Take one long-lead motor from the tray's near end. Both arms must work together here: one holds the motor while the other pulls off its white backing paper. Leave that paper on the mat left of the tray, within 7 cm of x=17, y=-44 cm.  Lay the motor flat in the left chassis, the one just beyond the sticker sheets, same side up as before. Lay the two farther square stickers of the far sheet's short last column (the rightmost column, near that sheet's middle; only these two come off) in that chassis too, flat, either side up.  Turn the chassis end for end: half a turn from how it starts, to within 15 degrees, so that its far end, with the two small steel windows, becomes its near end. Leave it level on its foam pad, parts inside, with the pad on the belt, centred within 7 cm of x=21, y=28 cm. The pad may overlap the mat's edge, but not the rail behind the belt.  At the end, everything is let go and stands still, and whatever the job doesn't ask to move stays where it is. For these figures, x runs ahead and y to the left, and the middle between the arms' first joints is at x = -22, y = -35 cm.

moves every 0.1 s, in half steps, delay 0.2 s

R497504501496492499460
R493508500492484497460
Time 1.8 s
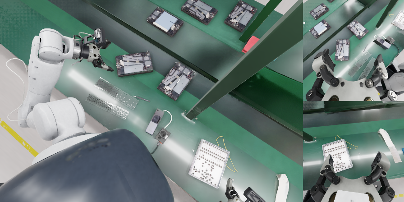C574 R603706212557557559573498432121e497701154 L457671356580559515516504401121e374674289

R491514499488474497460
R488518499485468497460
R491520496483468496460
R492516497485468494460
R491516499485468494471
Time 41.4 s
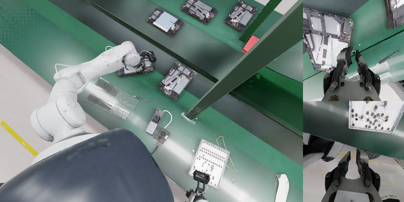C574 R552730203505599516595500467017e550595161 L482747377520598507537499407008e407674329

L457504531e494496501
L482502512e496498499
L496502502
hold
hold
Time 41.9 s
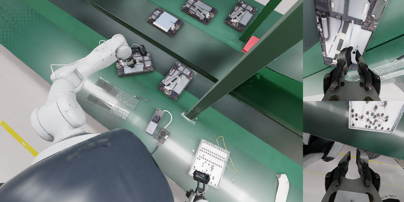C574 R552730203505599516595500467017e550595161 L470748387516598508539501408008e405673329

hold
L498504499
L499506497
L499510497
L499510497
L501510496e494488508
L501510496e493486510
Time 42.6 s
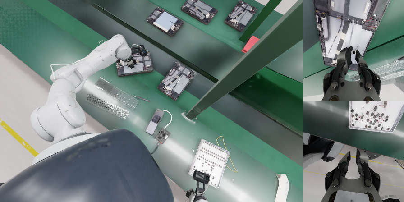C574 R552730203505599516595500467017e550595161 L470749387516598508539501408008e405672329

L497508498
L499508497
L499508497
L499506497
L502504497
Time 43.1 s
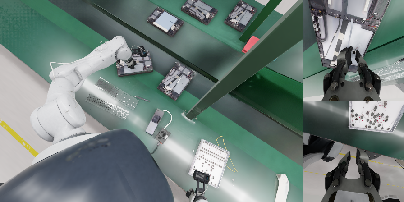C574 R552730203505599516595500467017e550595161 L470751386516598508539501408008e404671330

L502504497
L502504497
L501502498
hold
L501496498500500500514
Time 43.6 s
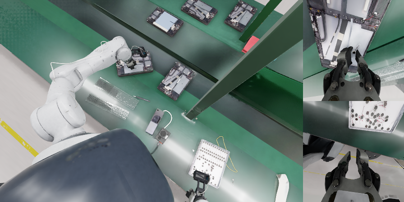C574 R552730203505599516595500467017e550595161 L470752386516598508539501408008e404671330

L501492498500500500509
L499466494
L493442493
L489434488
L483438479500498500500e454446515
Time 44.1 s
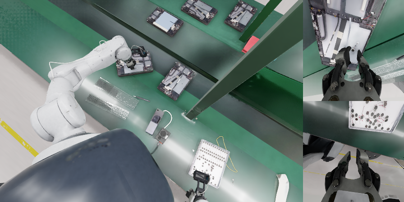C574 R552730203505599516595500467017e550595161 L470748385516598507539500408017e402670330

L488464485e469456513
L492488497
hold
hold
hold
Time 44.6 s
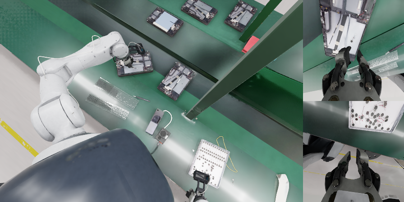C574 R552730203505599516595500467017e550595161 L468738382516598508540500409017e396662332

hold
L506500494e499496502
L525500478497500493500e498488506
L549500456495498487500e497476512
L554506435490496486500e495464518
L548514414487494487500e494454520
L532522406485488490500e493444522
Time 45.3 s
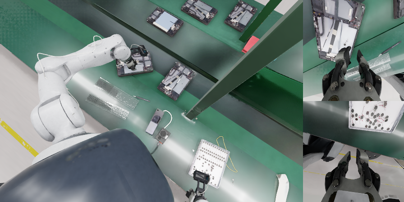C574 R552730203505599516595500467017e550595161 L475738376523597505542494410017e395658334

L502534397483482496500e493438522
L466542404484476506500e494434520
L429546413487470515500e496432517
L400546427494466523500e497434512
L377542439497468529500e499438509
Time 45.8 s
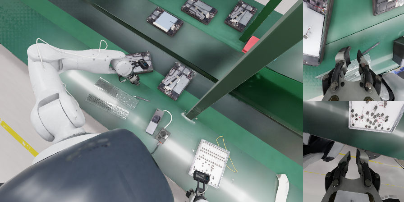C574 R552730203505599516595500467017e550595161 L477745352527596497559481422017e393644339

L365532450498470532500e498444506
L375518466501474530500e499452504
L399510478503482524500e499464502
L440504486503490514500e500478500
L475500495501496506500e500490500
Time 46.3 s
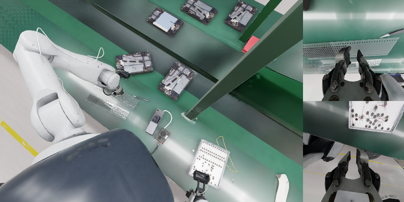C574 R552730203505599516595500467017e550595161 L447754340503600501582498442017e393630341

L495500497
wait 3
L501502498
L501506498
L501508498
L500508500
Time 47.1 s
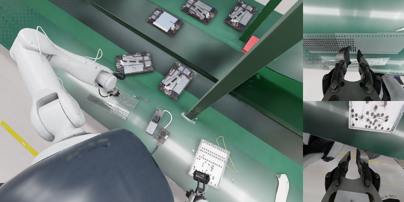C574 R552730203505599516595500467017e550595161 L441754338499600501583502445017e393628341

L498508499500498500500
L498510499
L497510501501496503500
L498510499
L503508499
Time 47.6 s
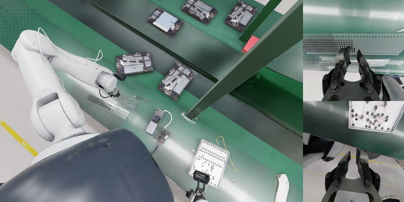C574 R552730203505599516595500467017e550595161 L441756338499600501584502446017e393630340

L503504502
hold
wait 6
L501500503501500498494
L501500503501500498494
L501502503501500498491
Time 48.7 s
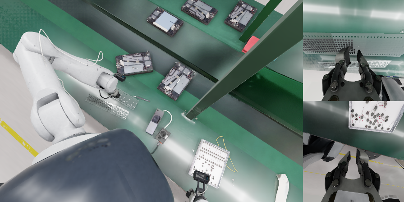C574 R552730203505599516595500467017e550595161 L441757337498600501584502447017e393632340

L501502503500500500493
L500502500500500500495
L501500498498500499495
hold
hold
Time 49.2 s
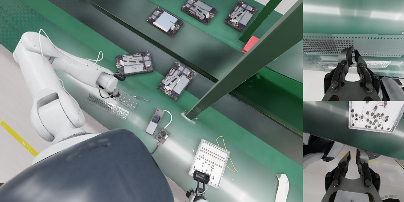C574 R552730203505599516595500467017e550595161 L441757338498600502585502447003e393632340

hold
L500500500500500500504
L500500500497500493500
L499500502492500487500
L492500504488500482500
L487500508487500479500
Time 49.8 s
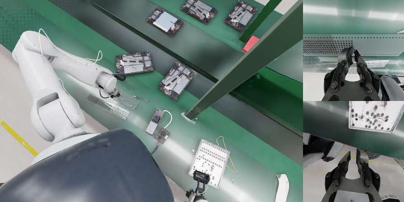C574 R552730203505599516595500467017e550595161 L442757337503600499584497446003e393630340

L483500508486498481500
L483502508486498481500
L484502509487500479500
L484502509487500477500
L487504508485498475500
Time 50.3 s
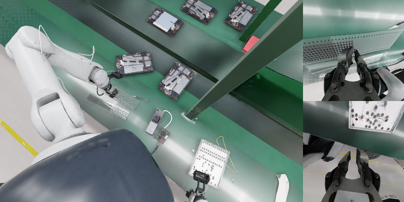C574 R552730203505599516595500467017e550595161 L442757337525596485581471449003e393625341

L487506505484498477500
L489506502482500476500
L491506503484500474500
L489504505484498477500
L491500503485498480500
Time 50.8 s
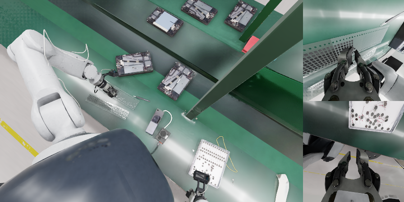C574 R552730203505599516595500467017e550595161 L441756338547583471570444455003e392628340

L494476506494500491500
L497456508
L507428522506500509500
L510416531510500514500
L518410541512502515500
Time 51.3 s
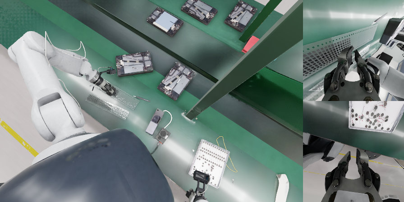C574 R552730203505599516595500467017e550595161 L441750340556576466564435460003e392627340

L525412546510502517500
L526412547512502518500
L525412548513502516500
L526412547513502516500
L525412548515502517500
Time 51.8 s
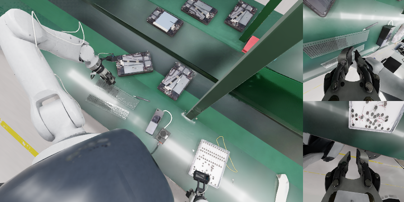C574 R552730203505599516595500467017e550595161 L444728351542587474574450455003e399604339

L520446528509502508500
L510480510
hold
hold
hold
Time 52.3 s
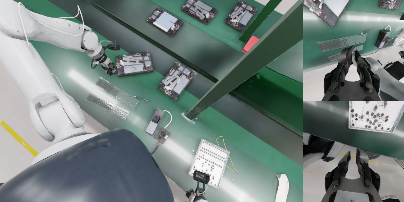C574 R552730203505599516595500467017e550595161 L448715358534592480578461451003e402592335

L498504503e494506501
L487518515502502504500e479524505
L476540532505502511500e463550511
L475558544508500513500e454576515
L484572549510500514500e457598517
L497582551509500516500e469616520
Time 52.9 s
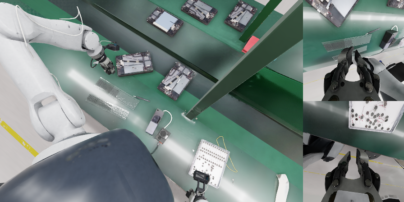C574 R552730203505599516595500467017e550595161 L444721362528594482579467449003e398600336

L517588553510500517500e488626521
L538586550512500518500e513626521
L559576545513500516500e534618521
L572558539514500515500e548600518
L572542532511498512500e553580514
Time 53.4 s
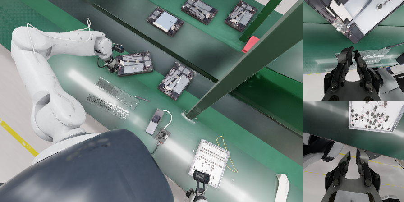C574 R552730203505599516595500467017e550595161 L444743375509599492584488446003e394627341

L565526525509498508500e549558509
L545512516507500504500e533532505
L520504506e513512502
L503502502
hold
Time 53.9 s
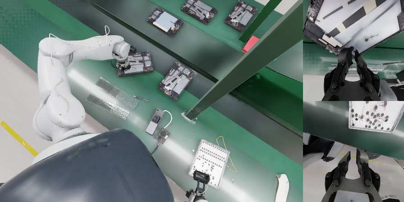C574 R552730203505599516595500467017e550595161 L458751382500600500584500447003e404644344

hold
hold
L499498502502500501514
L499492502500500500514
L495462482500500500509
L490432469
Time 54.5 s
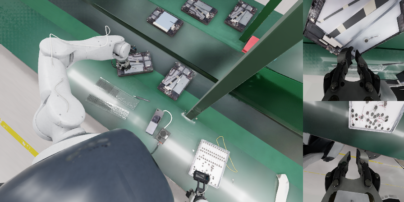C574 R552730203505599516595500467017e550595161 L458751382499600501585501447010e404643343

L483432447
L476444433
L483472454
L493492486
hold
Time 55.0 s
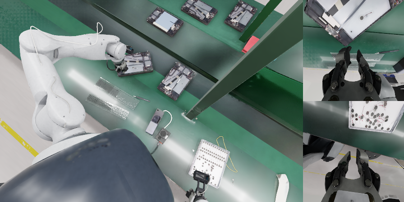C574 R552730203505599516595500467017e550595161 L455737371500600501585501447015e396631342

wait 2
L496508492e500500500
L493524471e498500499
L487542441500502500500e497500498
L478556415e495498497
L466560400e495498497
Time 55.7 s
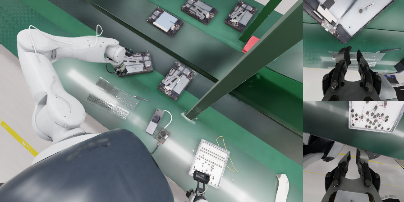C574 R552730203505599516595500467017e550595161 L454740367500600502585501447015e395630342

L458554394e495498497
L455542402e495496497
L458528419498500503500e497498498
L471516447e498500499
L488506475e500500500
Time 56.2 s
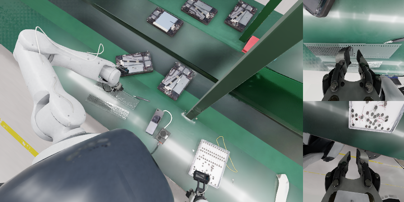C574 R552730203505599516595500467017e550595161 L446752344500600502584501446015e393629341

L496502495
hold
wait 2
L499504502
L499506502
L498508499
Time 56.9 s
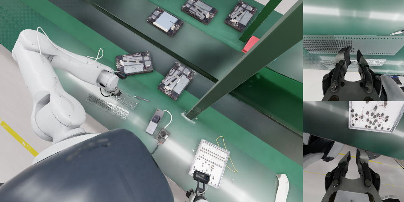C574 R552730203505599516595500467017e550595161 L444754339499600501584501446015e393629341

L499508497
L498510499
L500510500
L500510500
L500508500
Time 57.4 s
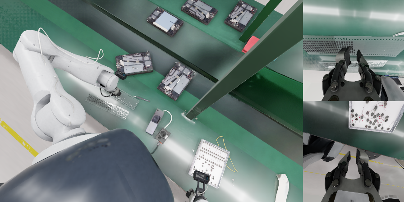C574 R552730203505599516595500467017e550595161 L443756339499600501584501447015e393630341

L500508500
L500506500
hold
hold
hold
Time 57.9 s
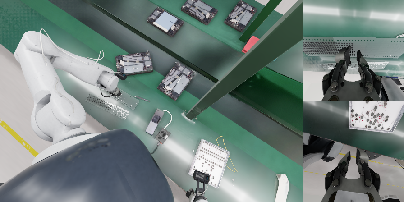C574 R552730203505599516595500467017e550595161 L443757340499600501584501446015e394632341

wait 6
L500502500499500502494
L500502500499500502494
L500502500500500500492
L500502500500500500493
L501502498500500500494
L501502498500500500495
hold
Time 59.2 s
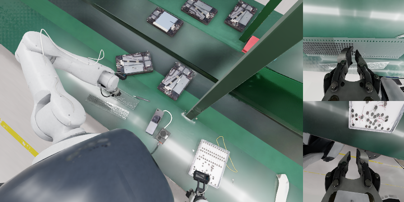C574 R552730203505599516595500467017e550595161 L443757340499600501584502446004e394632341

hold
L498500499496500492500
L498500499492500487504
L496500502488498482500
L494500501486498478500
L492500504487500477500
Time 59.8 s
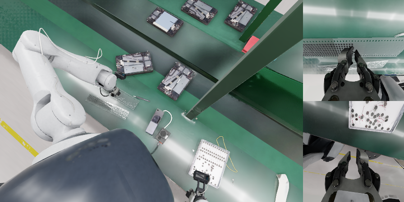C574 R552730203505599516595500467017e550595161 L443757340506600497584494446003e393630341

L489500505486500478500
L488502507484498477500
L486502507484498477500
L486502507484498477500
L489502505484498474500
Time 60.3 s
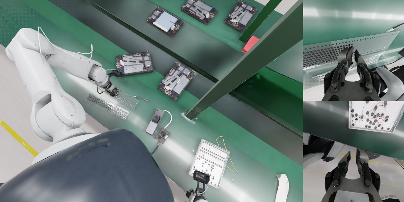C574 R552730203505599516595500467017e550595161 L443757340529594482579466449003e392627340

L491504503484498474500
L491506503484498477500
L492502504486500478500
L493498503486500478500
L496476507492500490500
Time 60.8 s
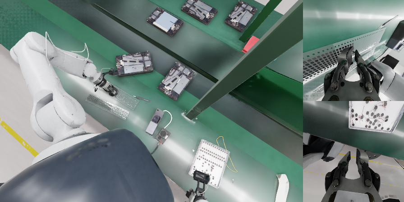C574 R552730203505599516595500467017e550595161 L442757340551580469567440457003e392631340

L497456508
L512426525507504504500
L523412537510506510500
L533404547515508510500
L535408548515510510500
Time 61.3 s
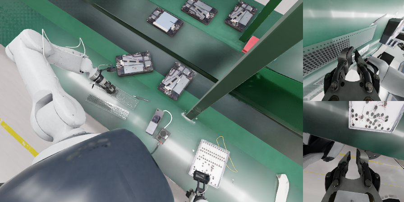C574 R552730203505599516595500467017e550595161 L441747343553578465565437457003e391626339

L535408548515512510500
L536408551517512511500
L536408551517512511500
L535408548515512510500
L523444530508506506500
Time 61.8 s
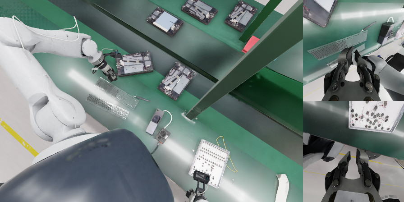C574 R552730203505599516595500467017e550595161 L448725355539588471568452444003e389610336

L514478512
L503496499
L503498499
L503498499
L503496499
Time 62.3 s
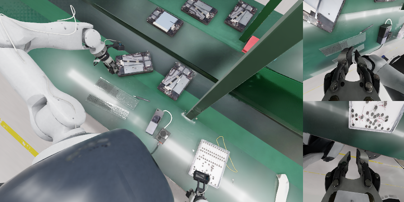C574 R552730203505599516595500467017e550595161 L451716359534590474567457439003e388607334

L503498499
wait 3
L498510506502502501500e499510502
L494538520506504506500e499538512
L491576535508506513500e504572522
L501604542510508517500e519600532
L518618548515514520500e540612537
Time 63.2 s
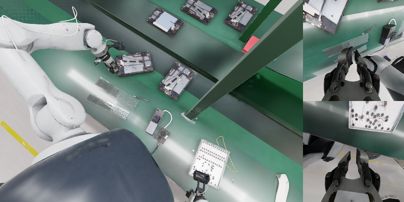C574 R552730203505599516595500467017e550595161 L450721363531592477567462437003e389612336

L538614555520520523500e566608538
L556594560525522524500e583594534
L568566560526522522500e590572527
L563538553524518518500e581548519
L545516537515512510500e554526510
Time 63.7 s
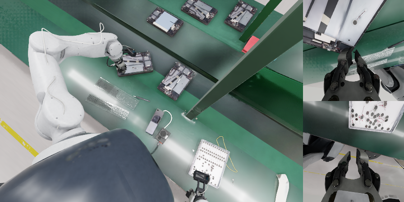C574 R552730203505599516595500467017e550595161 L456748377507599492562489422003e401636344

L519506515507506504500e524510504
L501504506
hold
hold
hold
